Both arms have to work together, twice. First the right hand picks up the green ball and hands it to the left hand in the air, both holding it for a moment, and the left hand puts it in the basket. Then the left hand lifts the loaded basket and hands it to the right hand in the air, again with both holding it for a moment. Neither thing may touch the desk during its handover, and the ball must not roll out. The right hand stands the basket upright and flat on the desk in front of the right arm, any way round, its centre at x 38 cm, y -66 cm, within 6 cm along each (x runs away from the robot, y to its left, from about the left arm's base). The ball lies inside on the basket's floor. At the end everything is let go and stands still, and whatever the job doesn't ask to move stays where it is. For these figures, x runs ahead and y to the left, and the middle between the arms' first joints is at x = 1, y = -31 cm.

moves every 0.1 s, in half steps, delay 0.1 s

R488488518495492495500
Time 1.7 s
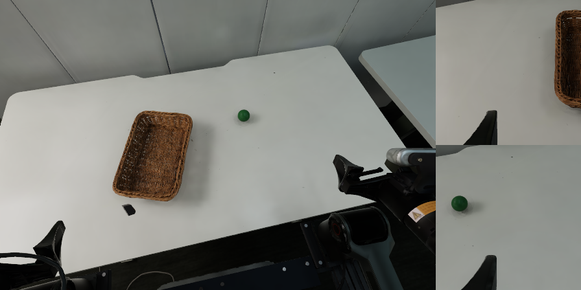C562 R576599295493553585600508503101 L422599261487554583599511508102

R474476538488482489500
R454464574481470484500
R438458604479460481500
R430470624479458481500
R428482632481458484500
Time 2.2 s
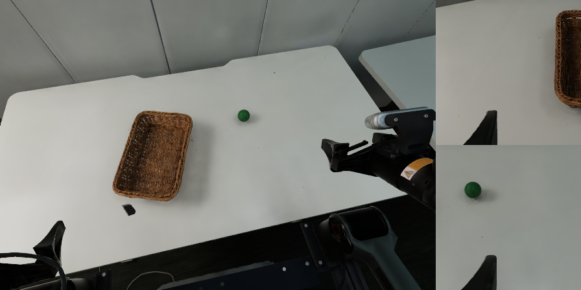C562 R567595310484567572598500522101 L422599261487554583599511508102

R428504634482460486500
R430520635484462489500
R433540629486468489491
R432554623486468489491
R432568615487470491491
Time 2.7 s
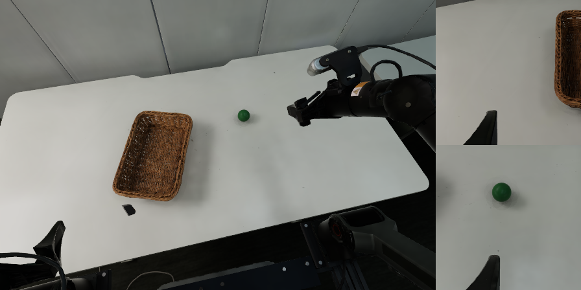C562 R553602336474580554589497546093 L422599261487554583599511508102

R435580609487472491494
R437588597489474494492
R439596590491476492494
R439608579491476492492
R442614572491476492495
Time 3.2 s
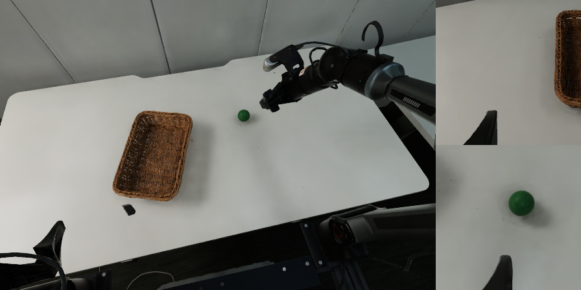C562 R540624355470587539579499562080 L422599261487554583599511508102

R447618559491478492493
R451620549491480492494
R460600537495484495500
R468578526497486495500
R482540517500492498500
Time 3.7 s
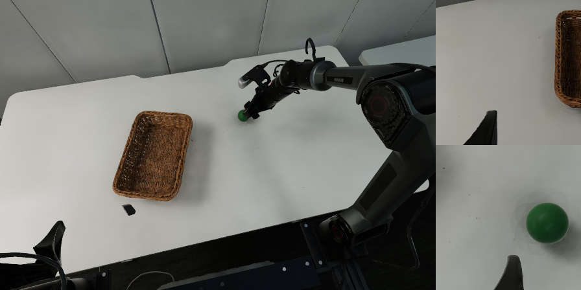C562 R531648363471592527570502571073 L422599261487554583599511508102

R489514512
R496500509
R496498509
R496498507
R497498505
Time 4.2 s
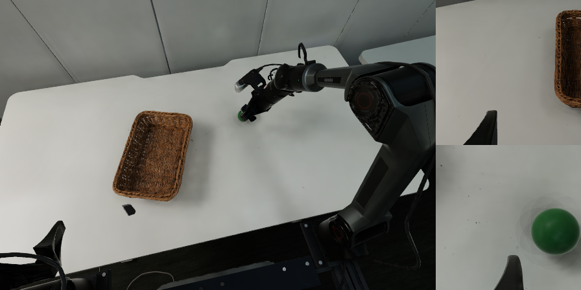C562 R530650364470592527569501572073 L422599261487554583599511508102

R497498504
hold
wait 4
R495524505
R490548510
R483566515
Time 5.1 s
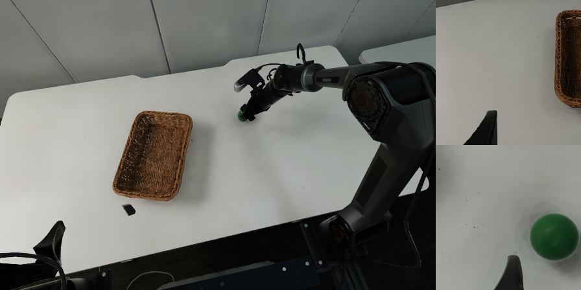C562 R529653365470591527569501573073 L422599261487554583599511508102

R480572518
R482558519
R486544518
R491524513
R494510507
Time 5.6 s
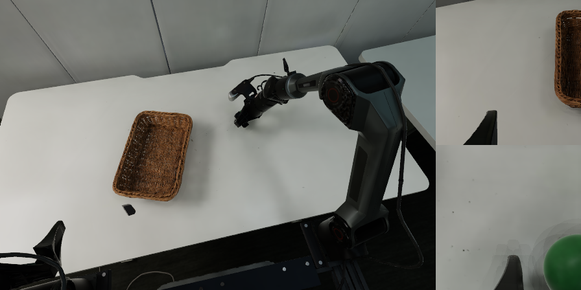C562 R526666368470592527569501573073 L422599261487554583599511508102

R497502504500500500460
R500500502500500500460
R500500500500500500460
R500500498500500500460
R500500498500500500460
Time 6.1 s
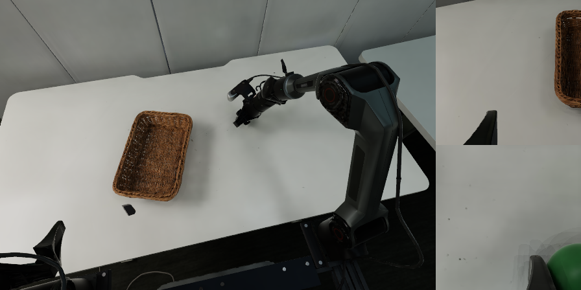C562 R525666369470591528569501573044 L422599261487554583599511508102

R500500498500500500460
R504478493 L514498511493506493500
R505454487500498502490 L528498522487512483500
R485422464500490510490 L553494541478520469500
R467402444498480518490 L572484556474526458500
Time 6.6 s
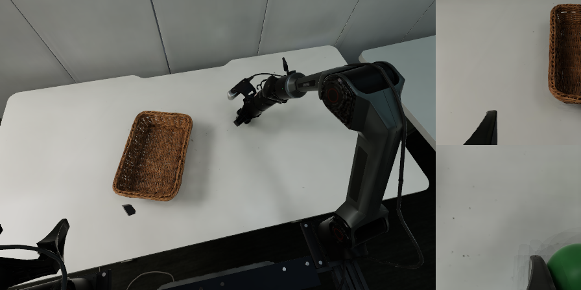C562 R525660367468591528568501574044 L425600264495561579600504504102

R438402422499470526490 L584478568471530451500
R419410408499462535490 L589476575470530447500
R408416401501458537490 L589476584471526443489
R404418401500458539490 L590474590472522439489
R404416401500458541490 L588478600470518437487
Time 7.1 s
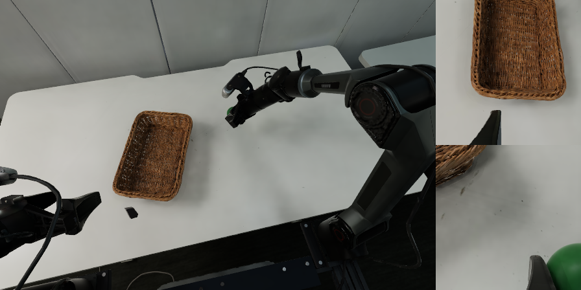C562 R510642352444581519548512587044 L442598278534574558593465490091

R406412399500458541490 L586480608469516434492
R406412399500458541490 L586492620467510432489
R406410399502458541490 L586500628467506432492
R410412400502458541490 L582516629466500436489
R414412403500458539490 L577528630466496438493
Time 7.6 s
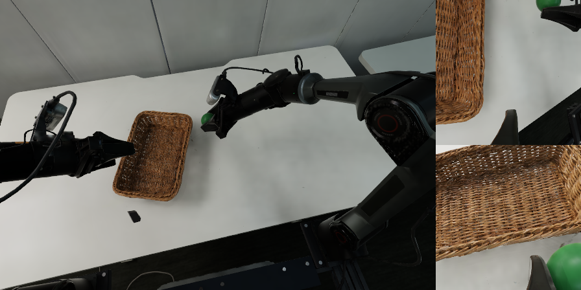C562 R490626334422563501517520596044 L459600302570562535566425501073

R429424418499466533490 L562530607471494451495
R444434433500472529490 L548528583479494463500
R467452461500484518490 L531512549490496480500
R484466480502490513490 L517500526498498489500
R494476491500494508490 L509492514
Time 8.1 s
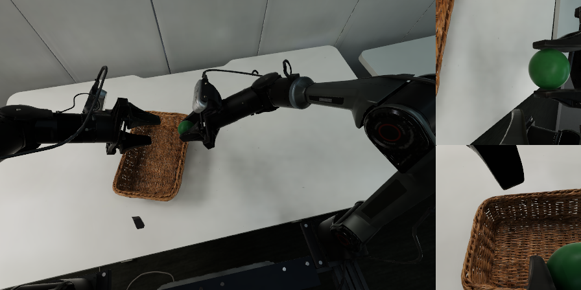C562 R480618323415551488499521598044 L467607316581550529547414518068

R497480493501496506490 L506492509
R497482493499496506490 L506492509
R497482493499496506490 L505492507
R499484494 L505494507
R500488498 L503496505
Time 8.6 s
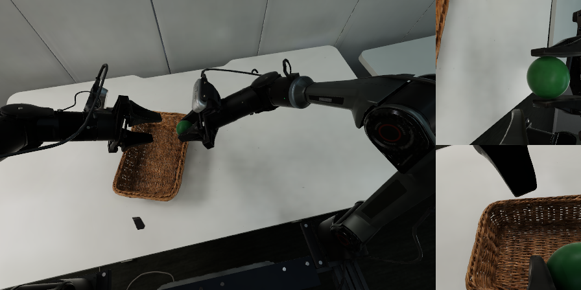C562 R480616322414549486497521598044 L467606317582549530546413517068

R500494500
hold
hold
hold
L514510503
L529518508
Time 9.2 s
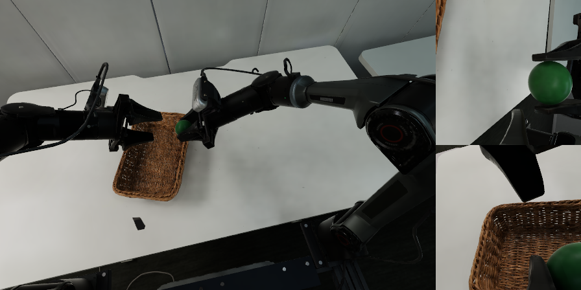C562 R480615321414548486496521598044 L468606318582549530546413516068

L548530516
L558536518
L556536518
L549530518
L538522516
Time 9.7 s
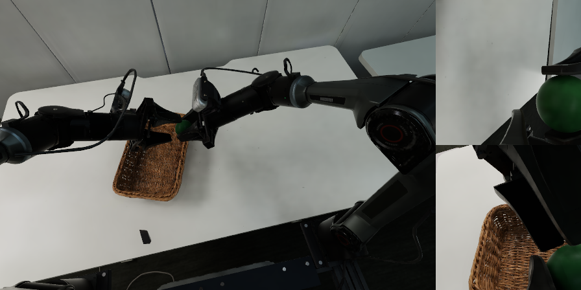C562 R480615321414548486496521598044 L479613321582549529546413516068

L530516514
L517508508
L509504504
L504500503500502498460
L502500502500502498460
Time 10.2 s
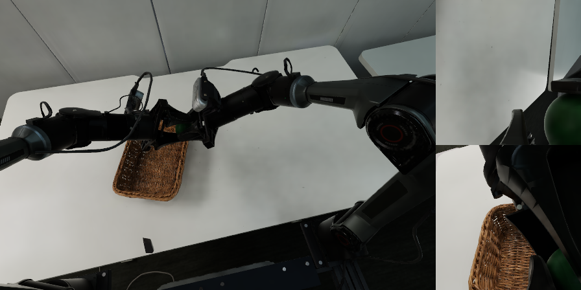C562 R480615321414548486496521598044 L483616323582549530546413516061

L500500500500502498460
L498500498500500500460
L498500498500500500460
L498500498500500500460
hold
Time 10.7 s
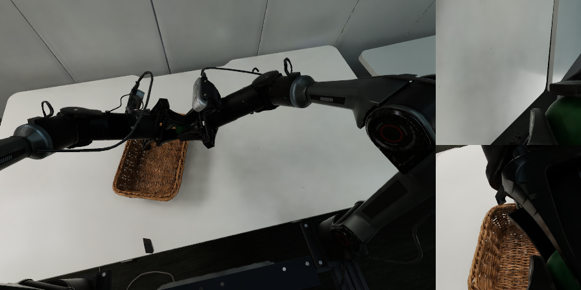C562 R480615322414548486496521598044 L483616323582549530546413516043

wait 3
R500500498500500500521
R500500498500500500521
R500500498500500500517
hold
hold
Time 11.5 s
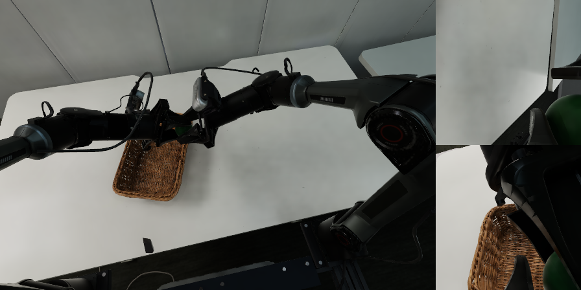C562 R480615322413548486496521598063 L483616323582549530546413516043

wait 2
R524490503
R548478506500502498500
R587482514486516487500 L489508502498504510490
R612492519474530476500 L477520503496510520490
R622518523458546465500 L458536508496518538490
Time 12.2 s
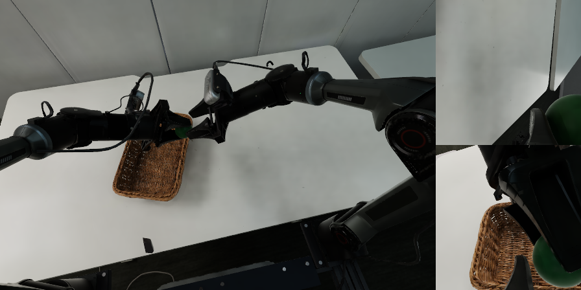C562 R491610324414551491504525597063 L482617323581552528550415515043

R618538522448558457500 L443550511494524550490
R616550524443564451500 L433562509492526560490
R615552526443568450500 L427568507491528563490
R618552530443570450500 L425570507491528563490
R618550530445570450500 L423568509491530563490
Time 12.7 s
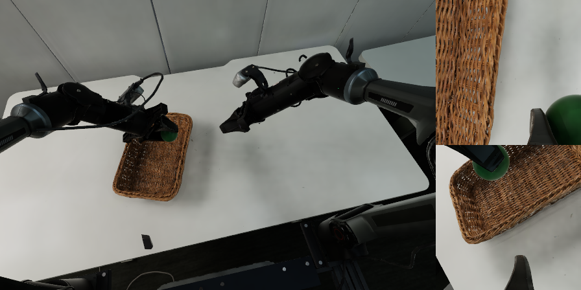C562 R514617328432574500553549569063 L469627325559580513580440507043

R616544530446568452494 L425566509491528563490
R615542528446568452494 L429562510493528564490
R595538524455556460493 L441552508493522552490
R578534518464546466500 L453542509495518542490
R547524512478526479500 L472524508497512526490
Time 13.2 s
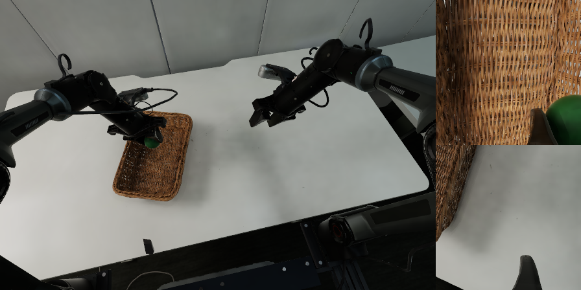C562 R534624333456589496587544522055 L455638326527596500596473493043

R525516509488514487500 L486512507499506514490
R513510509495504493500 L496506507501502506490
R509508508 L499504506
R507510507 L501504506
R507510507 L501504506
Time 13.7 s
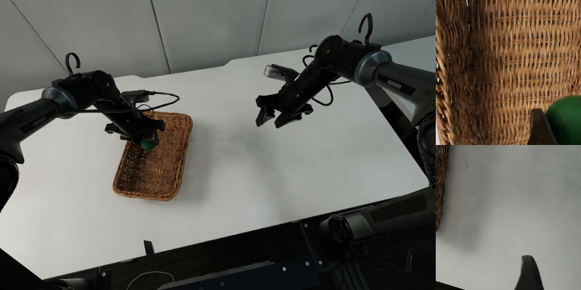C562 R537625333459591493590541516055 L454639326522598498597478491043

R505508507 L501504506
R503504505 L499502506
R503502505 L499500504
R501500504
hold
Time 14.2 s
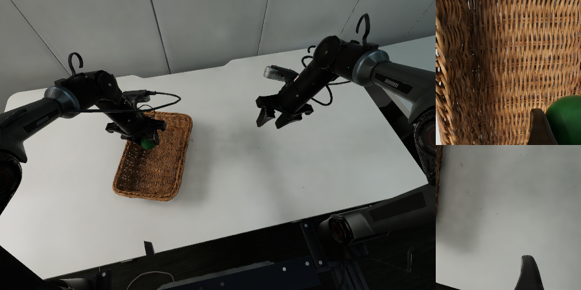C562 R537626334460592493590540516055 L454640326521598498597479490043

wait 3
L502520500
L504540501
L504566501
L502582498500502500490
L503578496
L503566496
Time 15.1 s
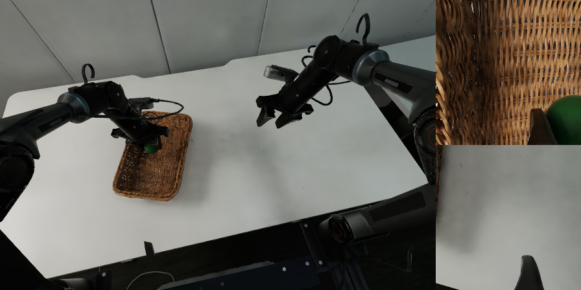C562 R537626334460592493590540516055 L454651327519598498598480490043

L505550497
L505540497
L503526495
L503518495
L503512495498500498519
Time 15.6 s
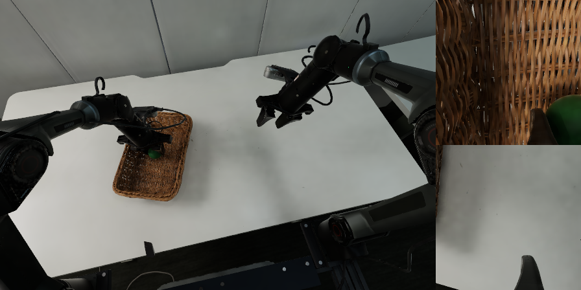C562 R537626334460592493590540516055 L454658327520598498597480490043

L504508493498500498519
L504506493498500498516
L503506495
L501506494
L501504494
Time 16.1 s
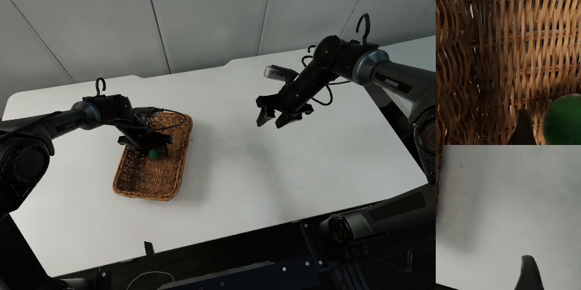C562 R537626334460592493590540516055 L454658327520598498597480490062

L501504496
hold
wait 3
L498476498
L498452498
L488416500500500498500
